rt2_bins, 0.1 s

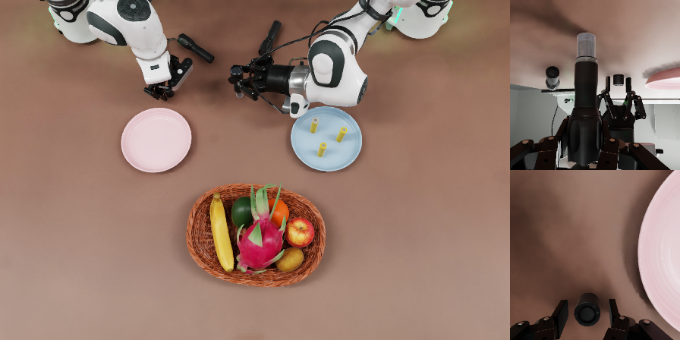R 243 -243 16, 1 0 -100, 86 -50 0, 50. L 250 -35 109, -34 -87 -35, 93 -37 1, 38. Camera 856 33 1050, -33 -2 -94, 0 100 -2

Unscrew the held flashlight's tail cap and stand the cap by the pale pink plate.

0 128 128 134 128 129 128 89 128 128 135 128 128 128 255
